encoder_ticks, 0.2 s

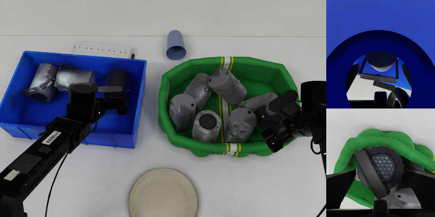R joints -6 85 84 -66 -2 -36, 333 -322 130, 39 2 -92, -49 85 -19, 88. L joints -13 96 63 -6 2 -18, 452 174 80, 76 -24 -61, 9 96 -26, 87. Camera -33 -5 862, 50 1 -86, 1 -100 -1
1984,3016,3007,1292,2029,1638,88,1898,3137,2761,1985,2071,1842,87

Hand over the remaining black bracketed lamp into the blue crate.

1987,3027,2971,1349,2030,1643,88,1913,3092,2789,1885,2128,1787,88
